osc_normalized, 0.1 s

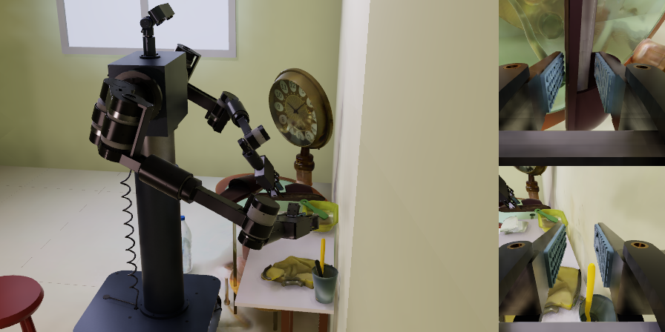R 541 -424 269, 36 90 -26, 93 -34 11, 26. L 429 227 67, 34 59 -73, -5 79 61, 28. Camera 525 -1775 909, -10 93 -34, 99 11 0

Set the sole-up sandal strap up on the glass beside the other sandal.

[0.000, 0.000, 0.000, 0.000, 0.000, 0.000, 0.35, 0.002, -0.025, -0.041, 0.003, -0.001, 0.001, 0.30]
